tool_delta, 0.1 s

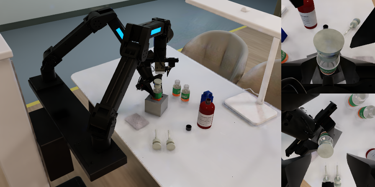R 89 654 1100, 2 100 3, 100 -2 -5, 65. L 85 761 1095, 51 63 -59, -75 0 -66, 44. Camera 871, 0 57 82, 100 0 0

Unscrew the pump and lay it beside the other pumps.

R500493506502496500498 L500500500500500500485
